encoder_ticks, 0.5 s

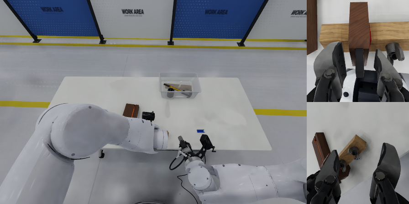R joints -11 -46 -32 -123 77 4 -71, 390 -130 115, 81 13 -57, -44 -50 -74, 53. L joints -25 -100 59 -88 -100 40 13, 440 58 76, 42 16 -89, 3 -99 -16, 39. Camera 174 14 808, 56 2 -83, 3 -100 -1
1927,1528,1680,653,2920,2096,1243,53,1763,905,2724,1050,915,2500,2192,39

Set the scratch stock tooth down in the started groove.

1927,1528,1680,653,2920,2096,1243,54,1782,904,2730,1068,925,2498,2188,38
